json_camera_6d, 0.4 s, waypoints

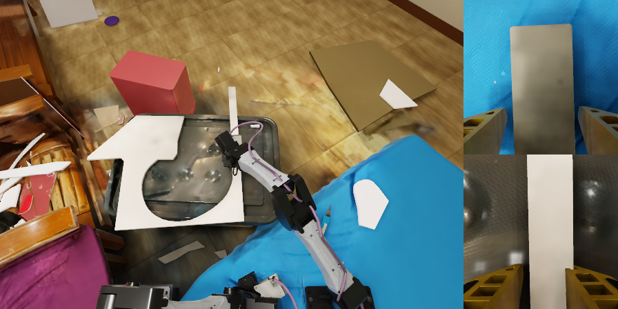R 12 21 1016, -1 4 100, 100 -6 1, 33. L 88 432 745, 38 26 89, 44 79 -42, 65. Camera 878, -1 -47 -88
{"right": {"position": [0.012, 0.021, 1.016], "rotation": [-0.057, -0.997, 0.044, 0.998, -0.057, 0.011], "gripper": 0.033}, "left": {"position": [0.088, 0.432, 0.745], "rotation": [0.811, -0.553, -0.191, 0.442, 0.793, -0.419], "gripper": 0.065}}

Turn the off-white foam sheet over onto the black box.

{"right": {"position": [0.013, 0.023, 1.016], "rotation": [-0.061, -0.997, 0.048, 0.998, -0.061, 0.003], "gripper": 0.056}, "left": {"position": [0.088, 0.432, 0.745], "rotation": [0.811, -0.553, -0.191, 0.441, 0.792, -0.422], "gripper": 0.025}}
